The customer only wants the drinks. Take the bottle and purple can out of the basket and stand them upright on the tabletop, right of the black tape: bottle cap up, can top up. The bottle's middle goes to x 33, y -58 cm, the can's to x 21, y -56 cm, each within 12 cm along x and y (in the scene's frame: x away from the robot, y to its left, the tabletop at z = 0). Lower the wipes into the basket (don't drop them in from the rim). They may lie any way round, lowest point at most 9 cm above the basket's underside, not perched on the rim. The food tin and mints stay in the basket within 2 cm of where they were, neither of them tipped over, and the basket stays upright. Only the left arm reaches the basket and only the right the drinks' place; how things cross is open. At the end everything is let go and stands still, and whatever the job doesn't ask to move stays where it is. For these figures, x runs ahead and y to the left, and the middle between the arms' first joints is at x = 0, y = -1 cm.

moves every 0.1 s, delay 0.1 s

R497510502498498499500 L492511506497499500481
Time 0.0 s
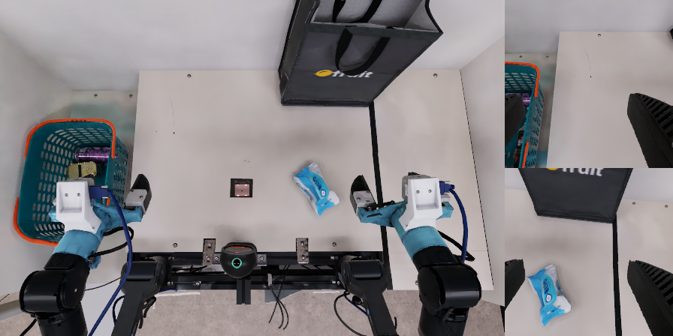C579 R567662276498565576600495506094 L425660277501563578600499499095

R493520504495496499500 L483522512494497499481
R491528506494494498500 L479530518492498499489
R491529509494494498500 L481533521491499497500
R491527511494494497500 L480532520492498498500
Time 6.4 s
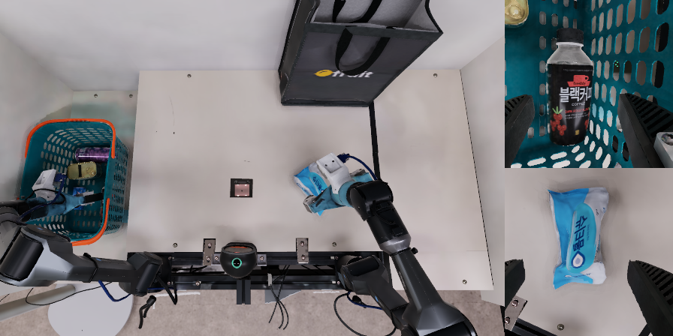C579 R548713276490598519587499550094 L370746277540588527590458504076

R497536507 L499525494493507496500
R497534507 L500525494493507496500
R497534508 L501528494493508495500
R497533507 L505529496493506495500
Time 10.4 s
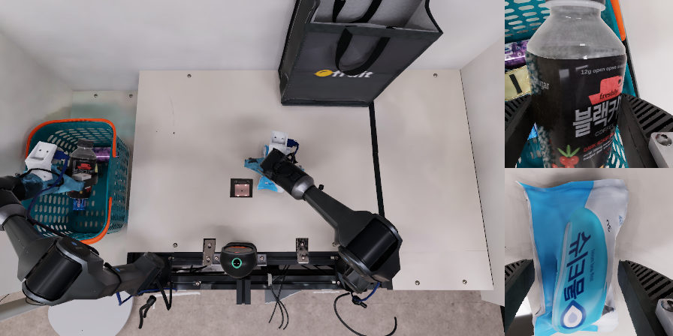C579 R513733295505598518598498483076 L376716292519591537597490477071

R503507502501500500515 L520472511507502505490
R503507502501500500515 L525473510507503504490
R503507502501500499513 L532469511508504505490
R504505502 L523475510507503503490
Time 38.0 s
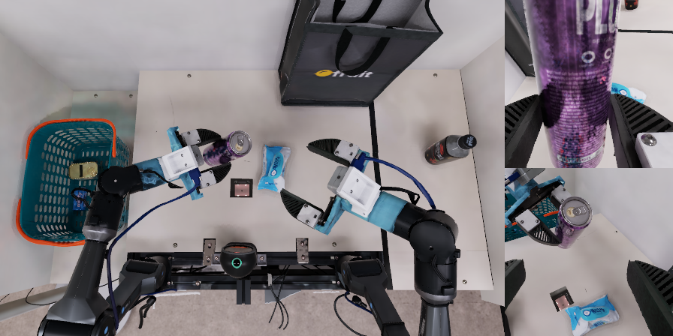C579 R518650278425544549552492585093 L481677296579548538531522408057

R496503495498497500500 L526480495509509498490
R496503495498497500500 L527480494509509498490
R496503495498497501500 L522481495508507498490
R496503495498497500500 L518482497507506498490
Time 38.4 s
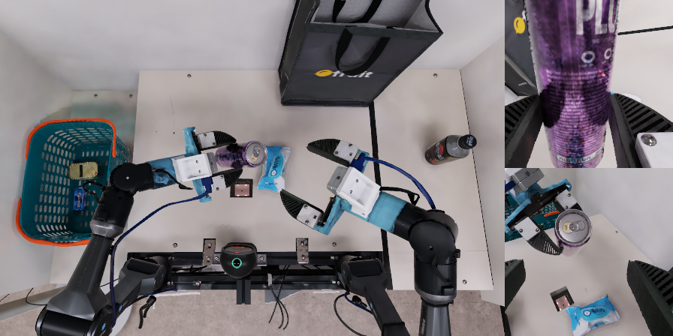C579 R518650278425544549551492586093 L489676293582548532519530406057

R496503495498497500500 L515482499507504498490
R496503495498497501500 L514483499506504498490
R496503495498498501500 L513483499506503497490
R496503495498497500500 L513483499505503497490
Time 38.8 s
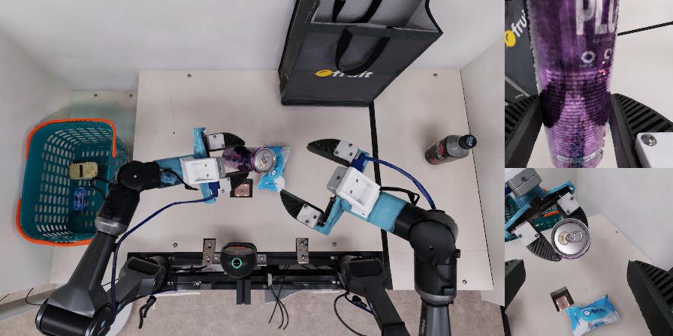C579 R518649278425544549551492586093 L492675292583548528512534407057

R496504495497497501500 L513483499505503497490
R496504496498497500500 L513482499505503497490
R496503495498497500500 L510483500505502497490
R496503495498497501500 L507483501504500496490
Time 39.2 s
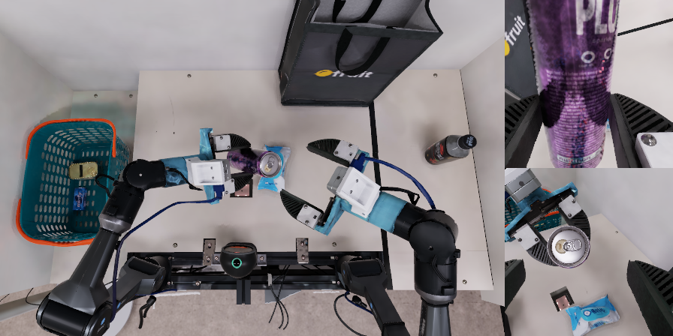C579 R518649278425544549551492586093 L495675291584549525506537407057

R496503495498497501500 L505483502503499496490
R496503495498497500500 L504483502502498496490
R496504495498497500500 L504483502502498495490
R495503495498497501500 L504483502502498495490
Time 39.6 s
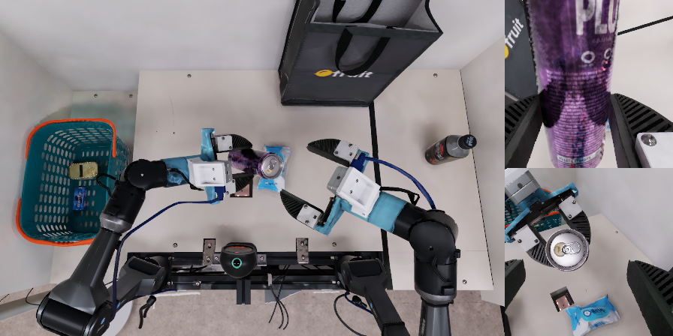C579 R518649278425544549551492586093 L496675291584549525505539408057

R496503495498497501500 L504483502501498495490
R496504495498497500500 L504483502501498495490
R496504495498497500500 L504483502501499495490
R495504495498497500500 L504483502501499495490
R496503495498497500500 L504483502502498495490
R496503495498498501500 L504483501502498495490
R496503495498498501500 L504483501501499495490
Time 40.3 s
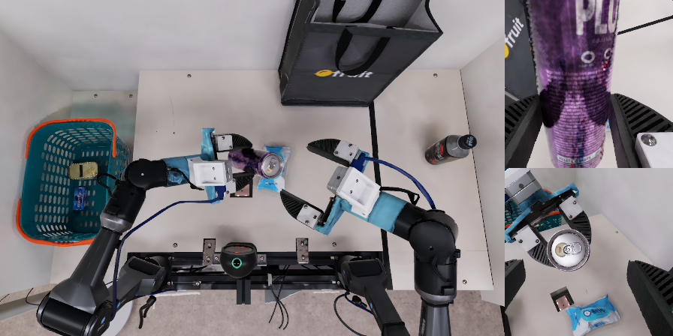C579 R518649278425544549551492586093 L496675291583549525505539408057

R496504496498497500500 L504483501501499495490
R496504496498497500500 L504483501502499495490
R496504496498497500500 L504483501501499495490
R496503496498498500500 L504483501501499495490
R496503495498498500500 L504483501501498495490
R497503495498498501500 L504483501501498495490
R497503496498498501500 L504483500501499495490
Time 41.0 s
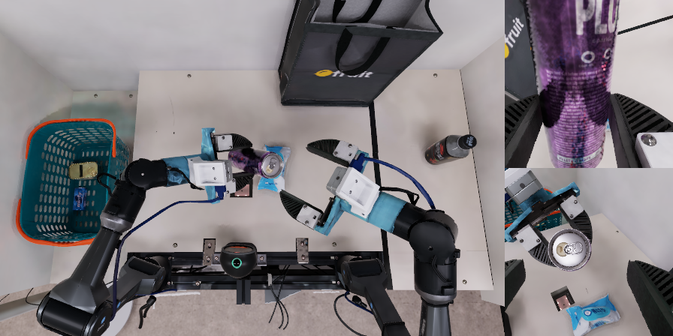C579 R518650278425544549551493586093 L496675291583549525505539408057

R497503497498498500500 L504483501501499495490
R496504496498497501500 L504482501501498495490
R496503496498497501500 L504483500501498495490
R496503496498497501500 L504483501501498495490
R496503495498497500500 L504483501501499495490
R496503495498497500500 L504483501501499495490
R488513499497498502500 L504483500501499495490
R481522503497498504500 L504482501502499495490
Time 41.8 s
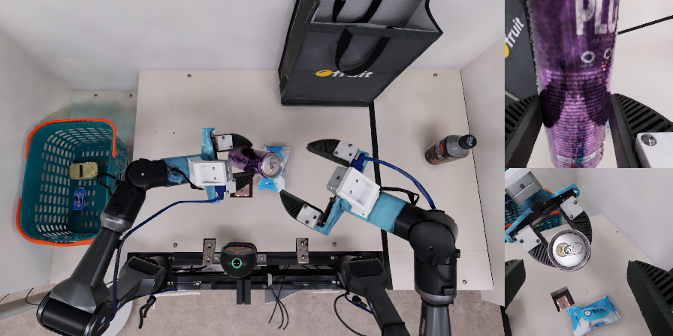C579 R518650278424544549551493586093 L496675291583549525505539408057

R473529510497499504500 L504482501501499495490
R470532515497500503500 L504483501501499495490
R477523512498500502500 L504483500501499495490
R478520512 L504483500501499495490
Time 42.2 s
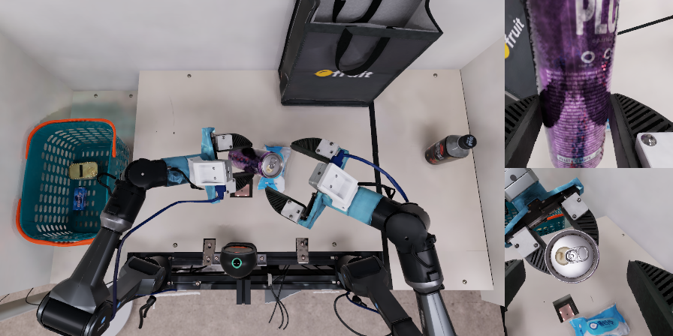C579 R510657282422542548551496586093 L496675291583549525505539408057

R476518511 L504483500501499495490
R475516510 L504483500501498495490
R478516509 L504483500501499495490
R486513504498499500460 L504483500501499495490
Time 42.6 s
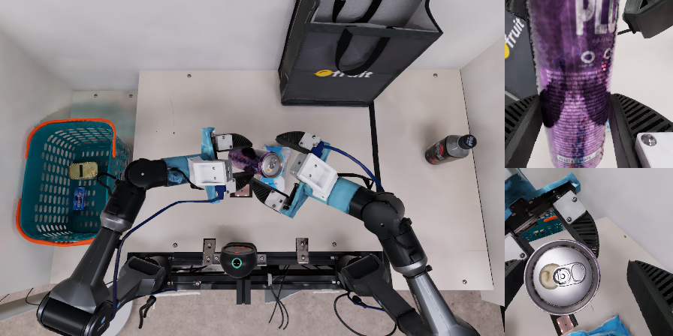C579 R503661286422541548551496586093 L496675291583549525505539408057

R493510500498499500460 L504483500501499495490
R496508497498499499460 L504483500501499495490
R498507498498499499460 L504483499501499495490
R499507499498500499460 L504484499501499495490
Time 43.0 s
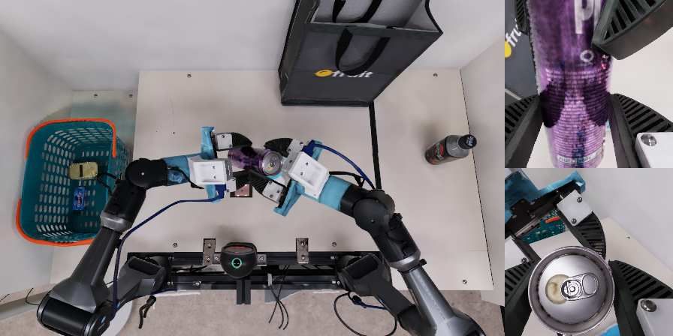C579 R500662287422541547550497586057 L496675292583549526506539408057

R500507499498500499460 L504485499501499496490
R500507499498500499460 L504485498501499496490
R500507500 L504485498501500496490
R499507499 L504485498501500496490
R499505499 L503488498501500496527
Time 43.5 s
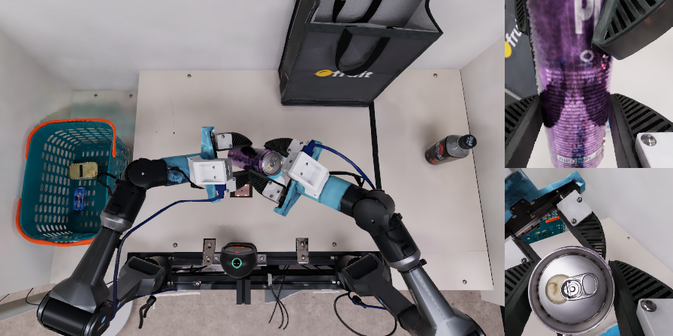C579 R500662287422541547550497586057 L496675292583549526506539408057

R500502499 L502492497501500496527
R500500500 L502495497501500496523
R499491498 L499507497500500498505
R509488498499503503490 L486506495
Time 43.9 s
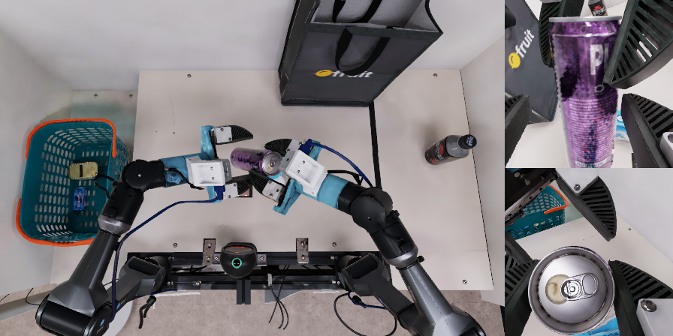C579 R501666287424546545550498587057 L497671291586544527508541409082

R518489500499507503490 L474501492
R531492502497511503490 L473500492494496503500
R539496501496514502490 L479505491489494505500
R532496499496511502490 L486509494489494505500
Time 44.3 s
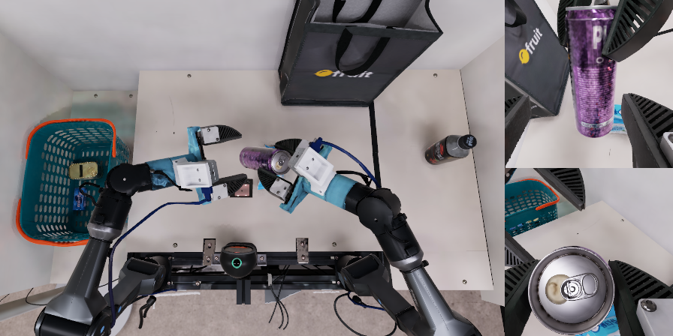C579 R508667288428549549557502582057 L490668291585543530512540409082

R532497499496512502490 L493514500488492506500
R535498499495513502490 L499517503486490506500
R534498499496513502490 L501518505486489506500
R536500498495514501490 L502520508486487506500
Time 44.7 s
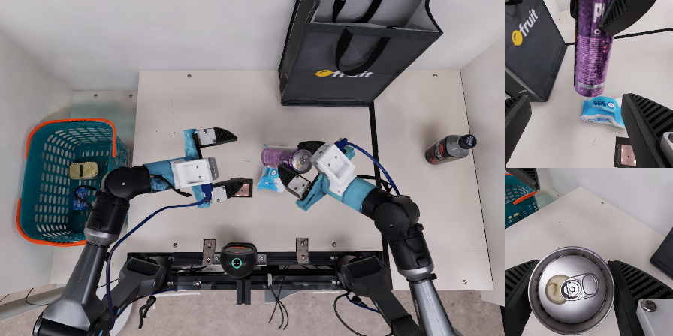C579 R520670289437554556569507572057 L489669289581550531517529406082

R537501498495515501490 L503523510486486507500
R533500498496514501490 L503522510487488507500
R534501497496514501490 L503523510487487507512
R536502497495515501490 L504524510486486507512
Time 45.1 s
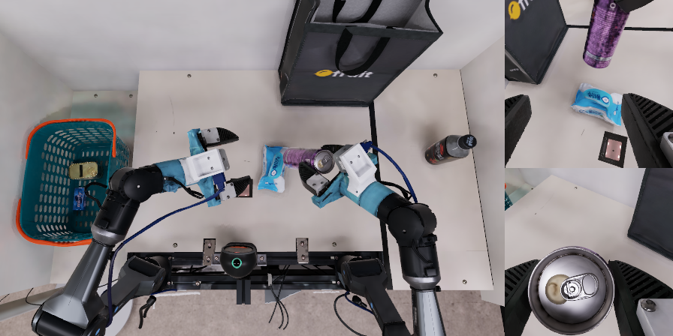C579 R532673290448559561580511558057 L491673291574559533528517406085

R531501497496513501490 L504522510488487506507
R532501497496514500490 L504523510488486506500
R534502496496515500490 L505524510488485506500
R529501496496513500490 L504522508489487506500
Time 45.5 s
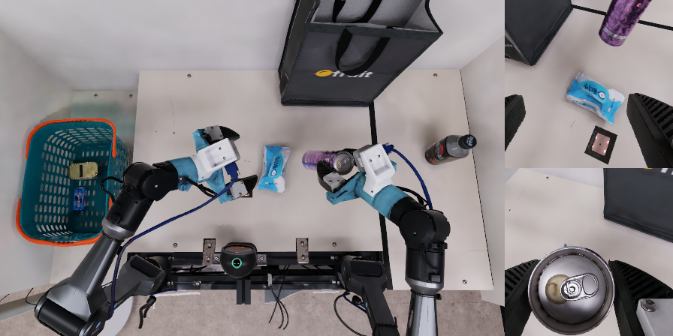C579 R545676289459565564589513543057 L493677293566567534540506409093

R531502496496514500490 L504523508489486506500
R533503496496515500490 L505524508489485506500
R529501496497513500490 L505522507490487506500
R531502496497514500490 L506523507490486506500
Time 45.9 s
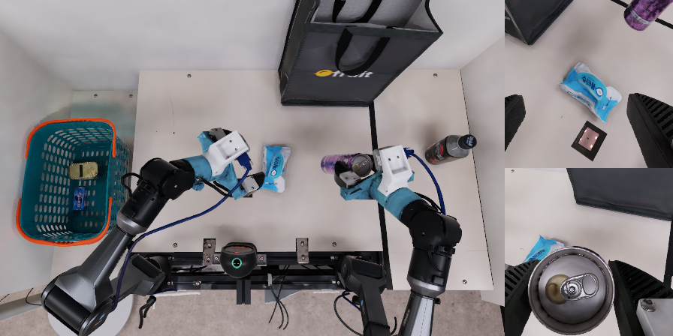C579 R557679288472571565595514526057 L495682294558574534553497416093

R533503495496515500490 L506524506490485507500
R530502496497513500490 L505524504491486506500
R532504496497514500490 L504525503491486507500
R534506496496514499490 L505526502491485507500
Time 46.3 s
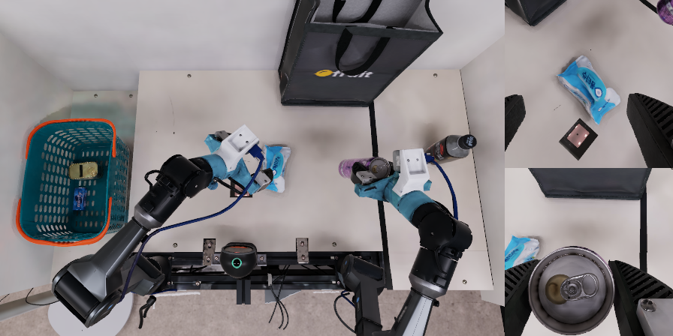C579 R568682287483575564599514509057 L498687295550579535566491425093

R532506497496513500490 L505524502491486507500
R533508496496514500490 L506525501492486507500
R535508496496515500490 L506526501492485507500
R533507496497514499490 L505524500493486507500
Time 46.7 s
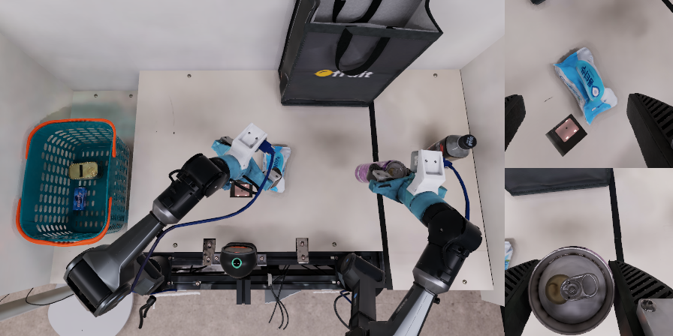C579 R580686285495579561599513492057 L501692295541585533577487438093

R536509496497514499490 L505525500493485507500
R538509497497515499490 L505525500493485507500
R538509497497515499490 L505525500494485507500
R539510496498515498490 L505525499494485507500
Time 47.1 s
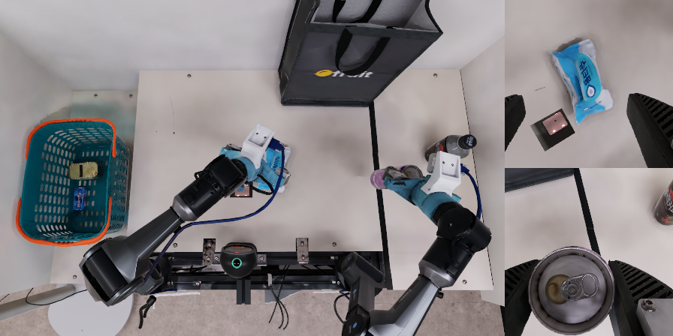C579 R591690282505583555596511475057 L505698294532589532587486453093

R540510495498516498490 L505525498494485508500
R540510495498515498490 L505525498495485508500
R541511494498515498490 L504524498495486507500
R542511493498515498490 L504523499496486507500
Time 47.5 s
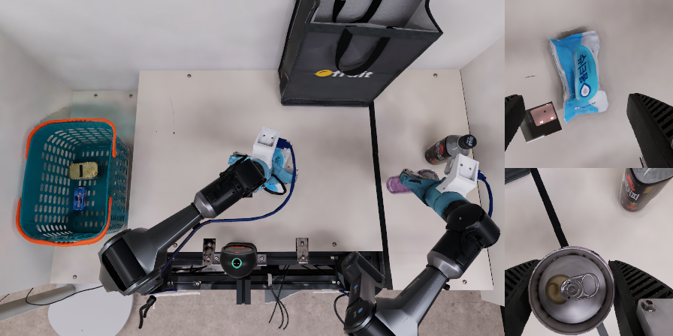C579 R604695280515586549591508459057 L508704292522593529594487469093

R543511493498516498490 L504522499496487507500
R529506496499511498490 L501517500498491506500
R529505496500511497490 L497513501499495505500
R532504495500511497490 L495508502501498504500
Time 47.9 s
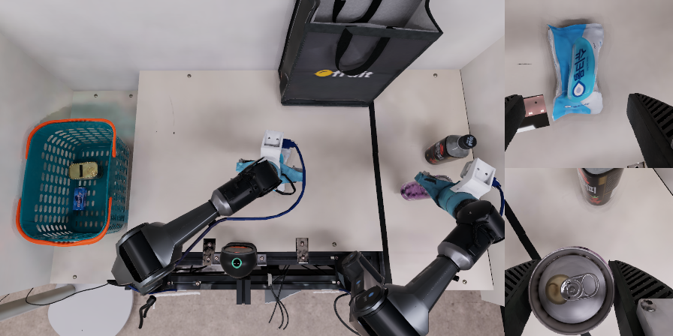C579 R615700277522588542583505445057 L511708291515595527598489482093

R535505494500512497490 L495506503501500504500
R531504495499510497490 L495506503501500504500
R527501497500508497490 L495507503501501504500
R523498499501507497490 L495508503501501504500
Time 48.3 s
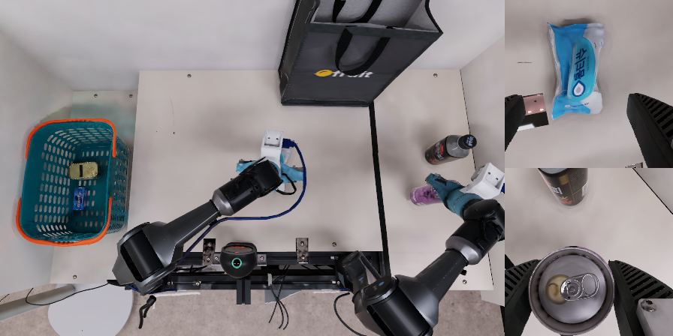C579 R624704274527589536576503435057 L511708291515595526598489483093

R520496499502506497490 L495508503501501504500
R517495500501505497490 L494508503501500504500
R515495500501504496490 L494507503501500504500
R514494501501504496490 L495506502501500503500
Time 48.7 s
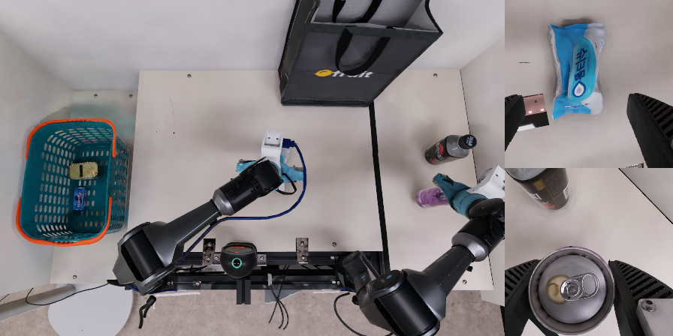C579 R629706273529590533572502431057 L511709291514595527598490483093

R513494501502503497490 L495506502501501503500
R513494501502503497490 L495506502501501503500
R512494501502503497490 L495506502501501503500
R510493503502502497490 L495506502501500503500
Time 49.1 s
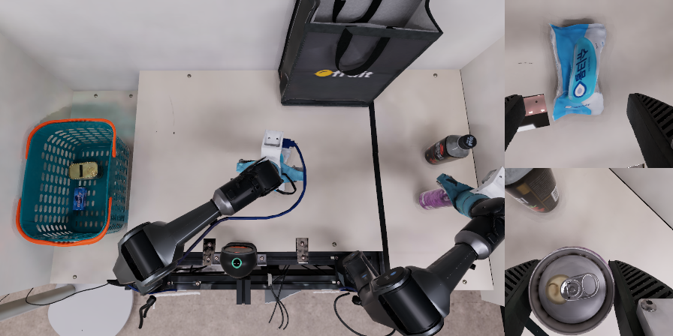C579 R632708272531590531569501428057 L510709291514595527598490483093

R507491503502501497490 L496506502501500503500
R506491503502500497490 L496505501
R505490503502500497490 L497505500
R504491503502500497490 L497505500
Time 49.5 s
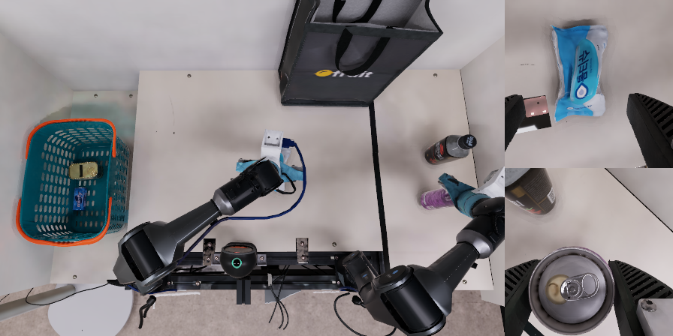C579 R633708272531590530569501427057 L510709292513595527598491483093

R504491503502500497490 L497505500
R504491503502500497490 L497505500
R504491503502500497490 L497505500
R504491503502500497490 L497505499
R504491503502500497490 L498504499
R504491503502500497490 L499502499
R503492503502500497490
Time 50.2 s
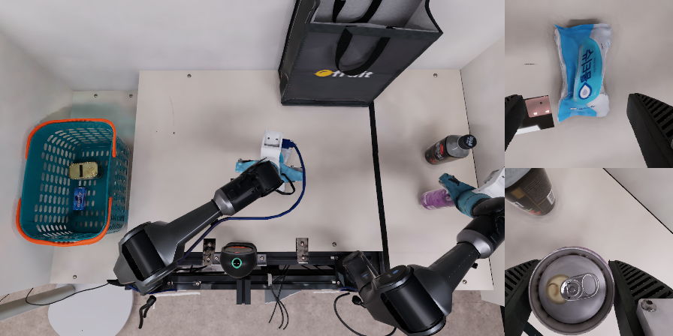C579 R634707272532590530569501427057 L509710292512595527598493483093

R502494502
R501496502
R500496501
R500496501
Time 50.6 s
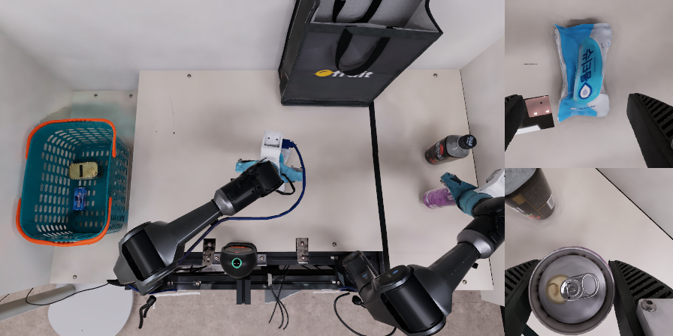C579 R634707273533589531568500427057 L509710292512595527598493483093

R499496501
R499496501
R499496501
R499496501
R500496501
R500497501
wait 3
R500503500 L506512505499499501500
R500508500 L510524509498499503500
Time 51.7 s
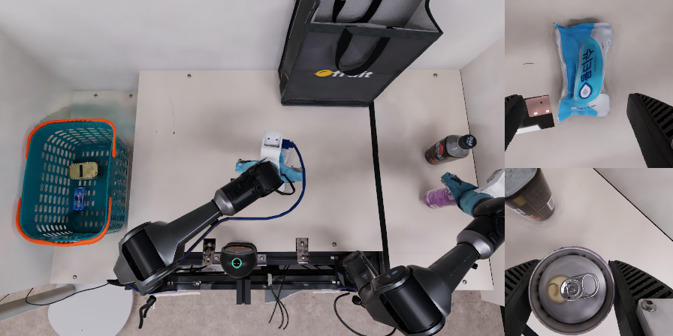C579 R634706273533589531568500427057 L509710292511596527598493483093

R500511500 L513534512496498504500
R498514499 L513538514496498504500
R498513499 L510527513497498502500
R498513500 L507526511497499502500
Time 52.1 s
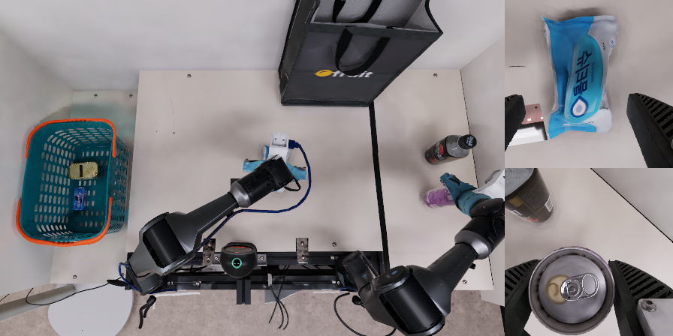C579 R635708273535588532568500426057 L512722294504597523599499484093

R498513500 L505526511497499502500
R498513500 L505525510497499502500
R498514499 L504523508497499501500
R498512500 L504512506499500500460
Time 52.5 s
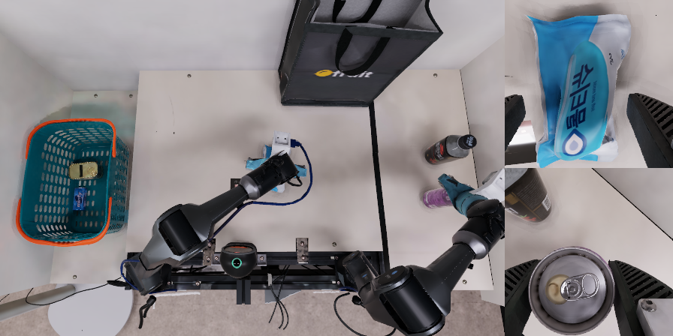C579 R635710273536588532567500426057 L512732296499598520599504485093

R498510500 L504503504500500498460
R497508500 L504498503500500498460
R497508500 L504498503500500498460
R497508500 L504498503500500498460
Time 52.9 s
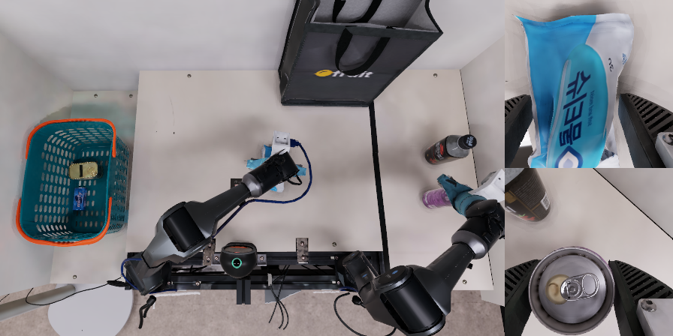C579 R635711273536588532567499426057 L512734297498598519599504486077

R497508500 L504498503500500498460
R497507500 L504498503500500498460
R497507500499499502539 L503498503
R497507500499499502539 L503498502
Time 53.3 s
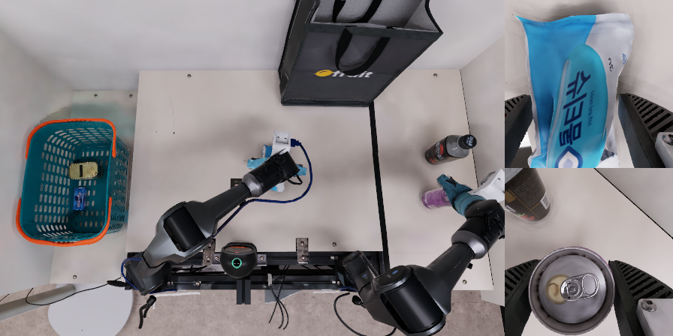C579 R635711273536588532568499426059 L513734297499598519599504485077

R497506500499499502532 L502498501
R495508498499499503512 L502498501
R494509498498499504500 L502498501
R493509498498499504500 L502498501
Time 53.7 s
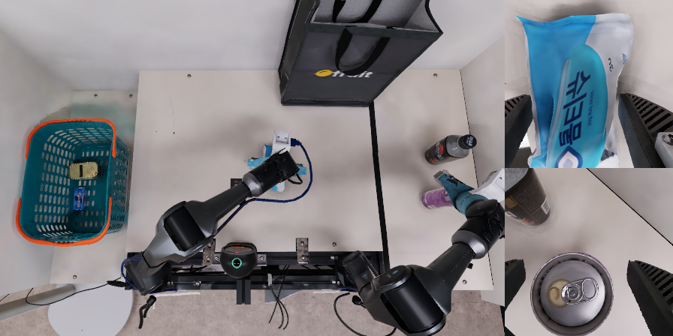C579 R636710273537587533568499427093 L513734297499598519599504485077

R493509498498500504500 L502498501
R493510497498500504500 L501498501
R493510497498500504500 L501486501502500497490
R493510496498500504500 L502475501503500495490
R490502493498500504500 L493464503504500494490
R486493490498500504500 L483456504505499493490
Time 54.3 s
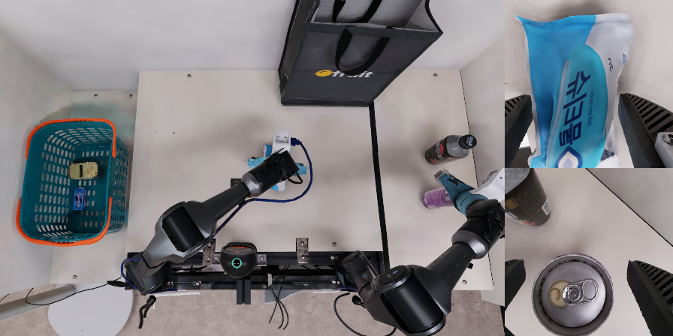C579 R636710274537587533568499427093 L513732298501598520599502486077

R482486487498500504500 L470464505503499496490
R480483485498500505500 L461474506
R480484484497500505500 L456483505500499500490
R483493487497500506500 L468489503
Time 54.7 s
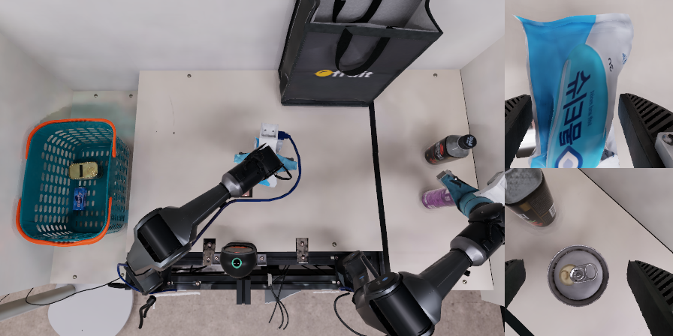C579 R634702272539585535568499427093 L504722299505597522599498487077

R484491488499500503500 L469489503499500500490
R484487487501500501500 L467488503
R483480487503500499500 L460486502499500500490
R486487491 L469488502
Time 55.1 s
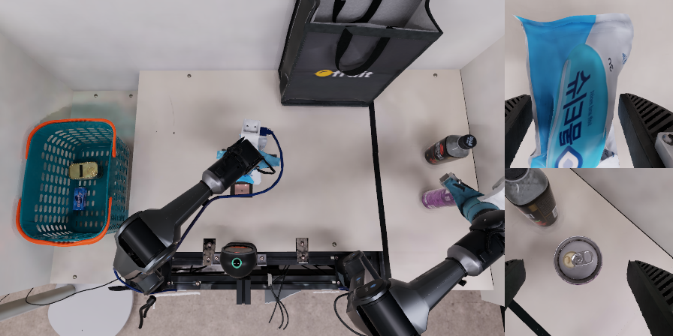C579 R631694269542583536568498427093 L493720301503598520599499487077

R487490493503499500500 L468489502
R488490493504499498500 L464489500500499500490
R487487493505499497500 L458489500
R489495495503499499500 L469490501
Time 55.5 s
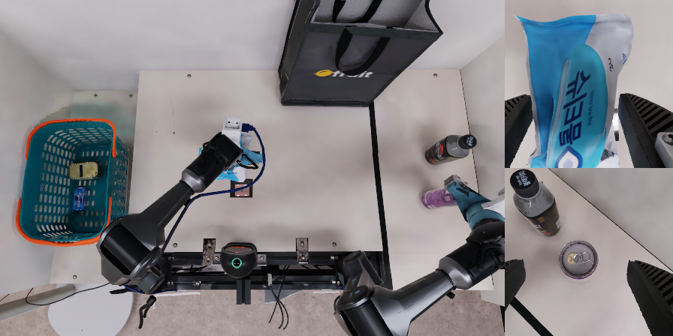C579 R629685267548577542568498426093 L481717302503598520599500489077

R491505497 L469490500500500500490
R493513498499499504500 L466490499500500500490
R494515498498499505500 L459490499499499500490
R495515499498499505500 L468492498
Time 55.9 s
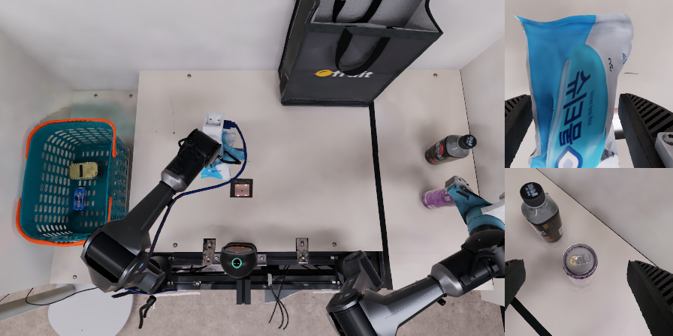C579 R628682266551574545568498426093 L470715303502598519599500490077

R495514499498499505500 L467492497
R495514499498499505500 L464492495500500501490
R495514499498499505500 L458492494
R495514499498499505500 L468493495499499501490
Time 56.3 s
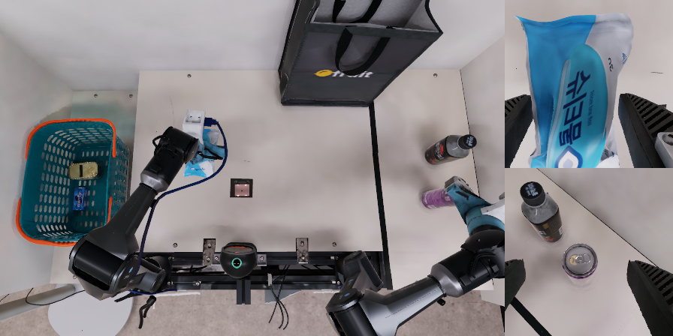C579 R628682266551574545568498427093 L459713304502598519600500491077

R495514499498500505500 L468493494
R495514499498500505500 L465493493499499501490
R495514499499500505500 L459493493
R495514498498500505500 L469494493
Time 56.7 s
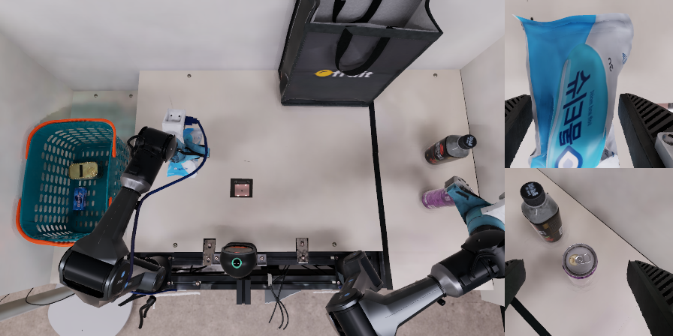C579 R628682266551574545568498427093 L447712304501598519600500493077

R495514498498500505500 L469495492500500501490
R495514499498500505500 L466495491500499501490
R495514499498499505500 L459495491
R495514499498499505500 L469495493
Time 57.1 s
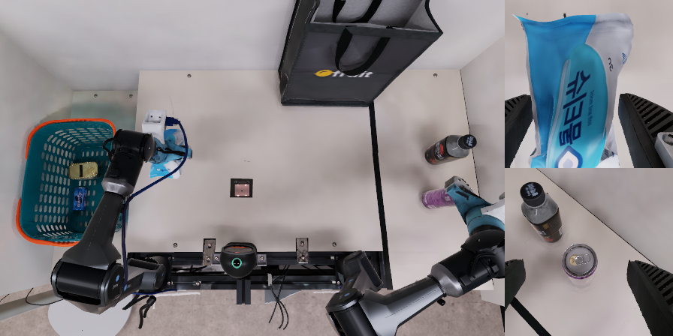C579 R628682266551574545568498427093 L435710303500598519600502494077

R495514498498500505500 L470496491500500500490
R495514499498500505500 L468496490500499500490
R495514499498500505500 L461496489
R495514499498500505500 L471496491
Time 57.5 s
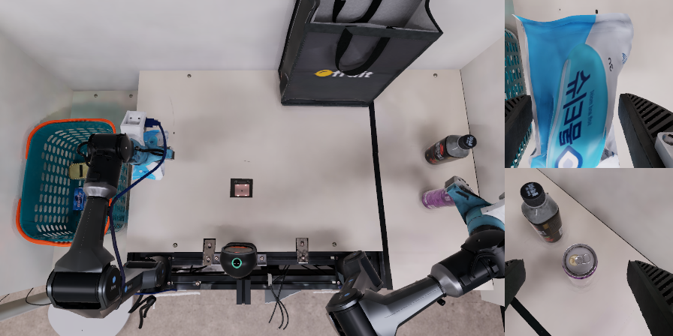C579 R628682266551574545568498427093 L424710302499598520600502496077

R495514498498500505500 L471497490500500500490
R495514498498500505500 L469497488500500500490
R495514498498500505500 L462497487500499500490
R495514498498500505500 L472497489
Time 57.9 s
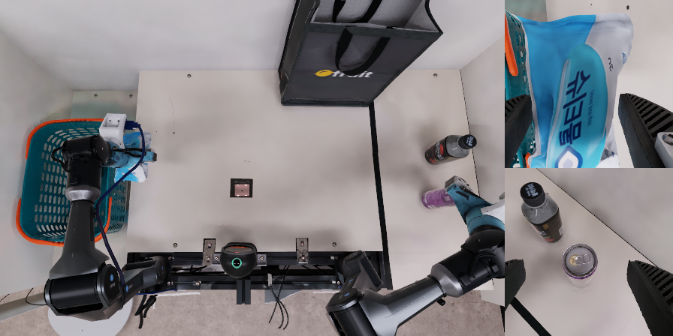C579 R628682266551574545568498427093 L412709300498598520600502498077

R495514498498499505500 L473498489
R495514498498499505500 L471499488500500500490
R495512499498499505500 L464499486
R495511499498499504500 L474499489
